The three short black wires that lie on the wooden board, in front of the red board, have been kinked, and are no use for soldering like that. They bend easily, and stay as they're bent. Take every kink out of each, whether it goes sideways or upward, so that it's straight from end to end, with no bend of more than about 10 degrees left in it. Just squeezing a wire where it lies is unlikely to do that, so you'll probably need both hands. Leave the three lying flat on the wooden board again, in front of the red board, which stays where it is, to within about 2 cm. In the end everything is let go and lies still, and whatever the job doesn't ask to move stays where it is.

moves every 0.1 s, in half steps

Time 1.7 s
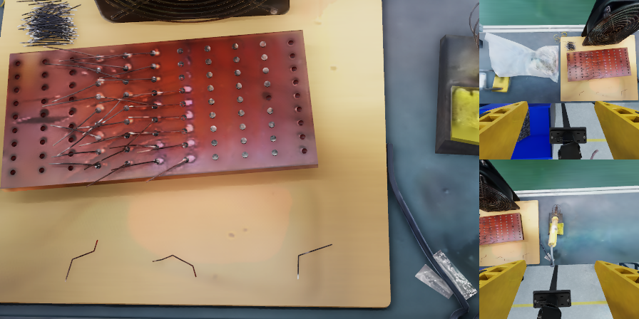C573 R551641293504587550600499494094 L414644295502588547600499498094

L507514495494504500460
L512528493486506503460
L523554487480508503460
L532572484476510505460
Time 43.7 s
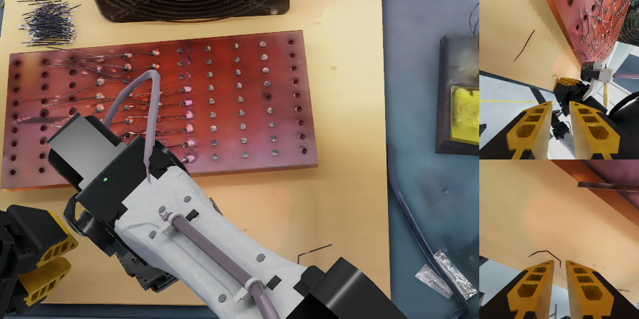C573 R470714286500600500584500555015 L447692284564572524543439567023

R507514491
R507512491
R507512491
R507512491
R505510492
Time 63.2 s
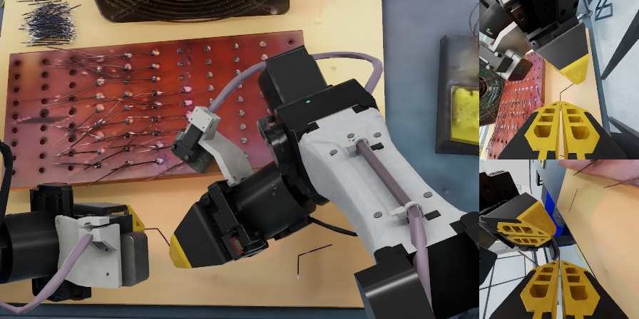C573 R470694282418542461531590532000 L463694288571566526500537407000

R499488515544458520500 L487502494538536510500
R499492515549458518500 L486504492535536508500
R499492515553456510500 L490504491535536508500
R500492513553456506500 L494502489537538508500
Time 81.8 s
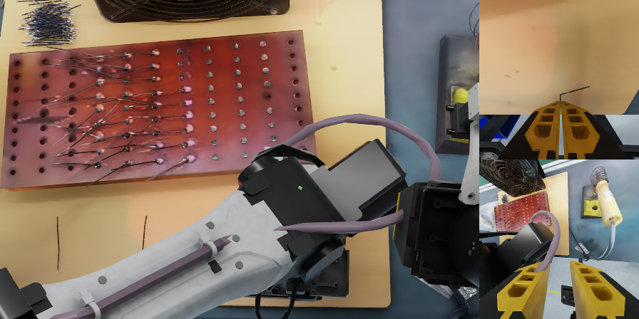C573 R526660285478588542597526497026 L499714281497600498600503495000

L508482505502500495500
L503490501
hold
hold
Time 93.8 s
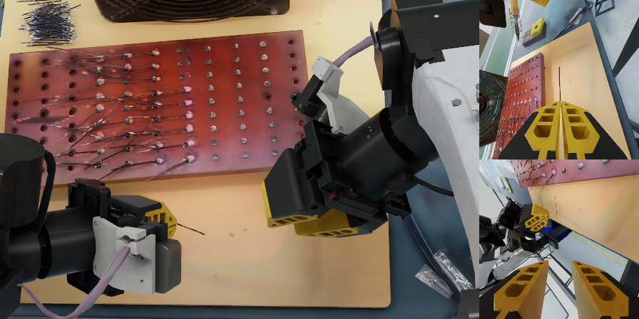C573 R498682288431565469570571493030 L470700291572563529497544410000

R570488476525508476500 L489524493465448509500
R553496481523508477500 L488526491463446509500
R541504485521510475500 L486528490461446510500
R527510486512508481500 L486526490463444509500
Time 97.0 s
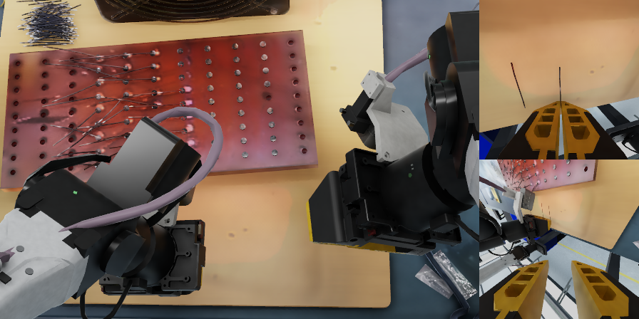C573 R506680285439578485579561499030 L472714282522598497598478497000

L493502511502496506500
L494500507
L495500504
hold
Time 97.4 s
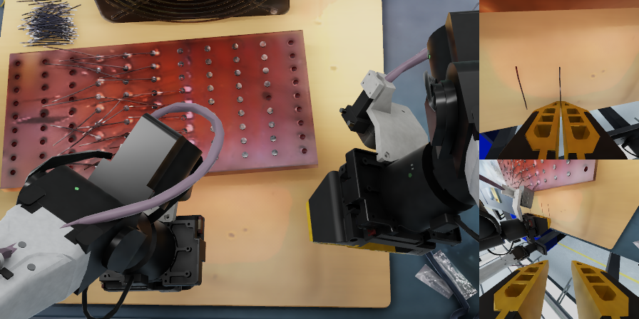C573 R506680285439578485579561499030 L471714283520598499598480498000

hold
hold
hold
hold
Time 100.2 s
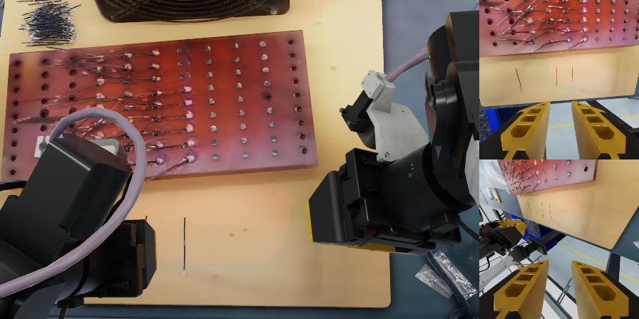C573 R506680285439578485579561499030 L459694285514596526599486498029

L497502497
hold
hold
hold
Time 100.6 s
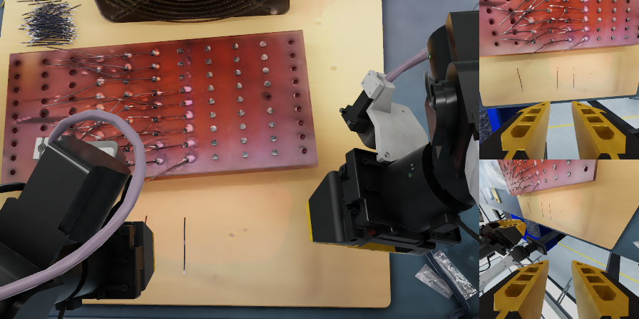C573 R506680285439578485579561499030 L459694285513596526599487498029

hold
hold
hold
hold
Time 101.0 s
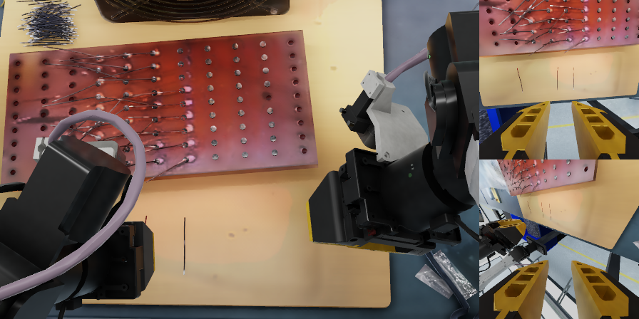C573 R506680285439578485579561499030 L459694285513596526599487498029

hold
hold
hold
hold
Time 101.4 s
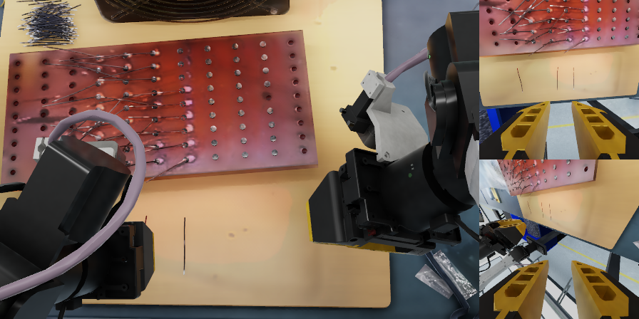C573 R506680285439578485579561499030 L459694285513596526599487498029

hold
hold
hold
hold
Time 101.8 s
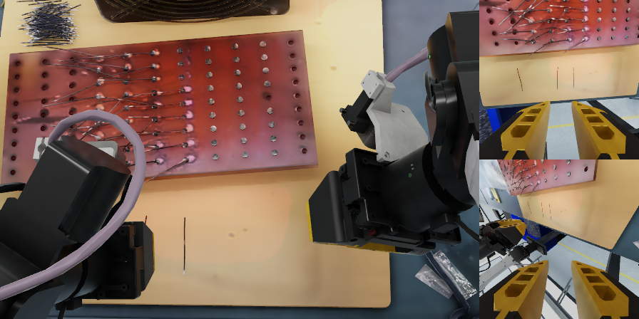C573 R506680285439578485579561499030 L459694285513596526599487498029

done
